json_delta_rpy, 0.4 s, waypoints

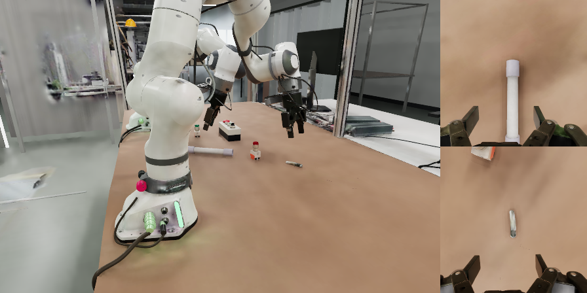R 532 -287 133, 11 -20 -97, 85 52 -1, 81. L 225 -57 132, -29 14 -95, 48 88 -2, 80. Camera -50 -1213 454, 26 91 -33, 96 -28 -1

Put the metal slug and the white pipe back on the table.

{"right": {"position": {"x": -0.8, "y": 0.8, "z": -0.3}, "rotation": {"roll": 0.3, "pitch": 0.3, "yaw": -0.1}}, "left": {"position": {"x": 0.2, "y": 4.8, "z": 3.4}, "rotation": {"roll": 0.4, "pitch": -1.2, "yaw": 0.0}}}
